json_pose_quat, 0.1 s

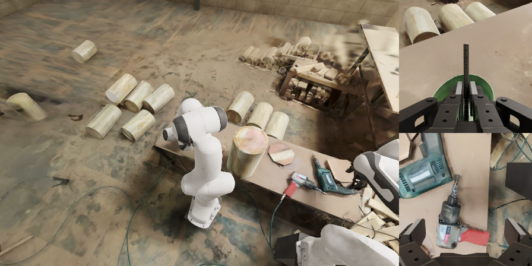R 325 -320 299, -2 1 -100, -100 -1 2, 85. L 411 538 108, 70 -42 -58, -52 -86 0, 6. Camera -280 228 1181, 52 24 -82, 41 -91 -1
{"right": {"position": [0.325, -0.320, 0.299], "rotation": [0.003, 0.710, -0.704, -0.011], "gripper": 0.085}, "left": {"position": [0.411, 0.538, 0.108], "rotation": [0.125, 0.857, -0.238, 0.440], "gripper": 0.006}}

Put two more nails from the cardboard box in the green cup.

{"left": {"position": [0.415, 0.535, 0.113], "rotation": [0.126, 0.849, -0.237, 0.455], "gripper": 0.000}}
